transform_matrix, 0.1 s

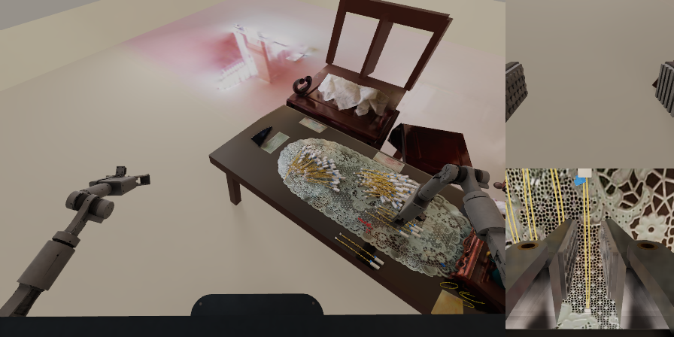R 464 -534 51, 2 -1 -100, -75 66 -2, 16. L 600 452 177, 72 3 -69, 1 -100 -2, 81. Base. Camera 64 2 912, 61 1 -79, 0 -100 -1
right matrix: -0.660 -0.751 0.016 0.464 -0.752 0.660 -0.005 -0.534 -0.007 -0.015 -1.000 0.051; gripper: 0.016
left matrix: 0.692 0.012 0.722 0.600 -0.009 -1.000 0.025 0.452 0.722 -0.024 -0.691 0.177; gripper: 0.081
base: 0.000 0.000 0.000

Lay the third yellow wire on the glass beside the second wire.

right matrix: -0.661 -0.750 0.010 0.465 -0.750 0.661 0.000 -0.535 -0.007 -0.008 -1.000 0.042; gripper: 0.018
left matrix: 0.692 0.011 0.722 0.600 -0.010 -1.000 0.025 0.452 0.722 -0.025 -0.691 0.177
